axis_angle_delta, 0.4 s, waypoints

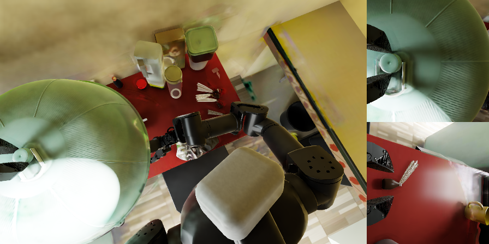R 285 241 70, -3 72 -70, 100 4 0, 44. L 354 420 547, 1 -3 -100, -95 -31 0, 37. Camera 207 68 958, 18 -8 -98, -40 -92 0

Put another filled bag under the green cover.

right position: 0.8 -0.7 2.9; rotation: 0.70 0.49 -0.52 11.3; gripper: 4.4
left position: 0.0 0.0 0.0; rotation: 0.30 -0.30 -0.91 0.1; gripper: 0.0
